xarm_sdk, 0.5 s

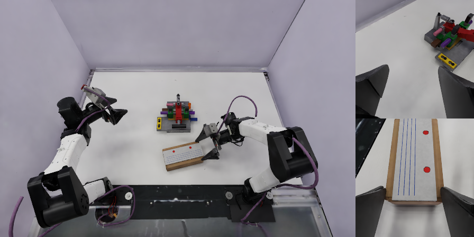R 192 -100 74, -23 91 -33, 97 24 -3, 84. L 343 261 207, 70 -70 -14, -71 -71 0, 80. Camera -109 13 853, 51 -1 -86, -1 -100 1
right.set_servo_cartesian([192.0, -100.4, 73.8, -175.5, -70.4, 99.6])
right.set_gripper_position(783)
left.set_servo_cartesian([342.7, 261.0, 206.9, 179.7, -82.1, -44.9])
left.set_gripper_position(753)

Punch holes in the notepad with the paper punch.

right.set_servo_cartesian([193.9, -99.6, 73.7, -177.5, -70.4, 101.5])
right.set_gripper_position(408)
left.set_servo_cartesian([342.8, 260.9, 207.1, 179.8, -82.1, -45.0])
left.set_gripper_position(757)
